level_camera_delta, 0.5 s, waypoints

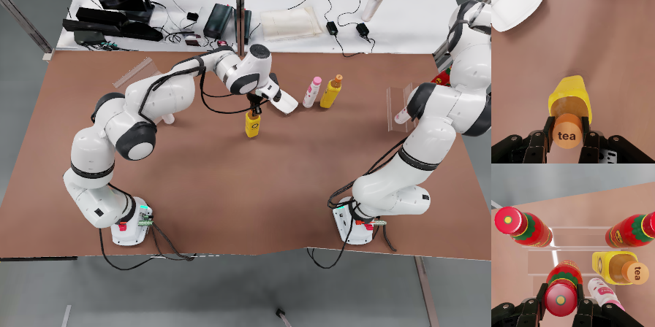R 936 874 788, 20 98 -4, -16 -1 -99, 36. L 46 980 626, -1 100 0, 21 0 -98, 31. Camera 1213, 1 94 35, 100 -1 0

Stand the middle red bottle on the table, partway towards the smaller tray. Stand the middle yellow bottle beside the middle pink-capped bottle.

R282514507500494500465 L371495533499500498469
